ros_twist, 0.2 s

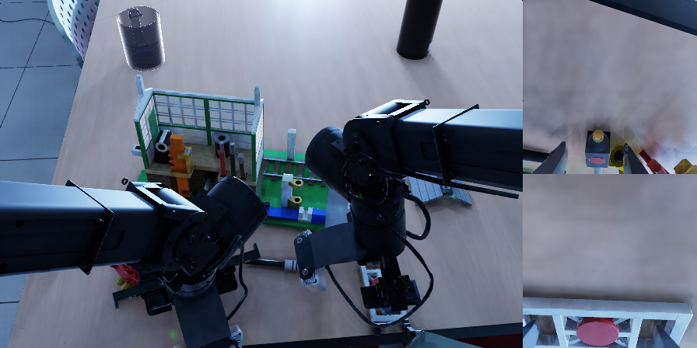R 317 -143 18, -2 -18 -98, 100 2 -2, 72. L 319 107 19, 41 13 -90, -32 95 -1, 36. Camera -55 22 601, 70 -2 -72, -3 -100 0

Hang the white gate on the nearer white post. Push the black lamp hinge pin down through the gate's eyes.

right_twist: {linear: {x: 0.002, y: 0.000, z: 0.001}, angular: {x: 0.00, y: 0.00, z: 0.00}}
right_gripper: {position: 0.072}
left_twist: {linear: {x: -0.001, y: -0.003, z: 0.001}, angular: {x: 0.00, y: 0.00, z: 0.00}}
left_gripper: {position: 0.036}
